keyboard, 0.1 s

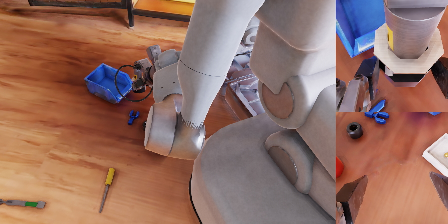R 82 742 813, -70 71 -12, -18 0 98, 74. L -117 781 818, -44 77 46, 82 13 56, 52. Camera 867, 0 75 66, 100 0 0

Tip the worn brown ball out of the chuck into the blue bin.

L> a12 r3 w10 k2 l1 x41
